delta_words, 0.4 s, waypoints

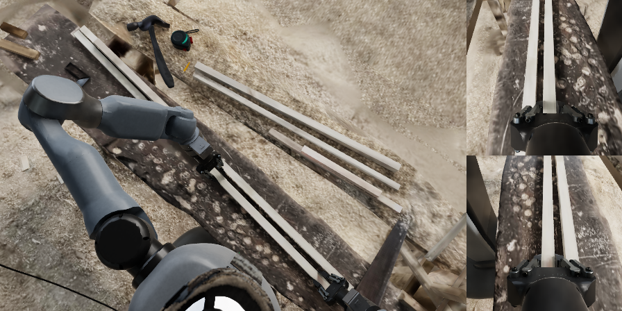R 270 1198 -93, -39 84 38, 71 1 71, 26. L -42 1198 226, 38 84 -39, -71 -1 -70, 26. Camera 1211, 0 97 25, 100 0 0

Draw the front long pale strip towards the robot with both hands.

R left 2 up 2 near 3 tipaway 0 close 26 L left 3 near 1 tipaway 0 close 26
